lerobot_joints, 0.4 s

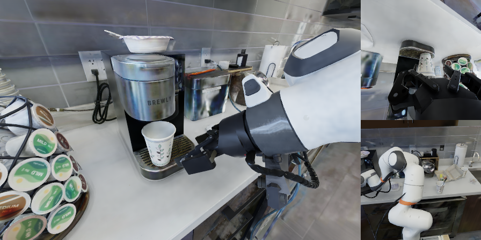R joints -19 31 62 -121 -114 148 104, 540 446 133, 70 31 -64, -40 92 0, 88. Camera 328 606 370, 73 -47 -50, -54 -84 1
{"j1.pos": -18.9, "j2.pos": 30.9, "j3.pos": 62.5, "j4.pos": -120.6, "j5.pos": -114.0, "j6.pos": 147.7, "j7.pos": 104.1, "grip.pos": 100}

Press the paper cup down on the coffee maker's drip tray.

{"j1.pos": -19.5, "j2.pos": 28.1, "j3.pos": 62.5, "j4.pos": -122.2, "j5.pos": -112.7, "j6.pos": 148.0, "j7.pos": 104.6, "grip.pos": 100}
